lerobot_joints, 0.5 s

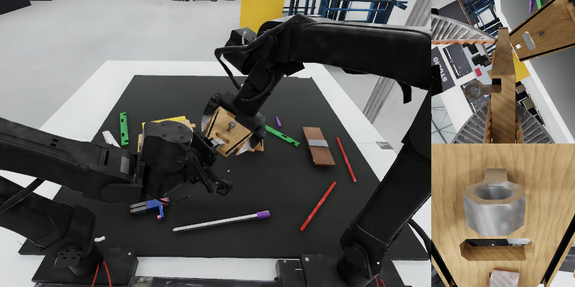R joints 43 91 85 -68 -25 65, 203 -6 228, -10 48 -87, -36 -84 -42, 89. L joints -75 61 25 19 -40 102, 192 6 217, 81 -54 -25, 3 46 -89, 12. Camera -208 -4 563, 76 3 -65, 4 -100 0
{"right_j1.pos": 43.4, "right_j2.pos": 91.2, "right_j3.pos": 85.4, "right_j4.pos": -68.2, "right_j5.pos": -24.6, "right_j6.pos": 65.1, "right_grip.pos": 99, "left_j1.pos": -74.7, "left_j2.pos": 61.4, "left_j3.pos": 25.0, "left_j4.pos": 18.9, "left_j5.pos": -39.7, "left_j6.pos": 101.8, "left_grip.pos": 13}

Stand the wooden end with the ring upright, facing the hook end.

{"right_j1.pos": 38.4, "right_j2.pos": 90.6, "right_j3.pos": 95.2, "right_j4.pos": -79.9, "right_j5.pos": -26.0, "right_j6.pos": 59.5, "right_grip.pos": 100, "left_j1.pos": -74.6, "left_j2.pos": 61.3, "left_j3.pos": 25.5, "left_j4.pos": 16.5, "left_j5.pos": -39.3, "left_j6.pos": 100.2, "left_grip.pos": 0}
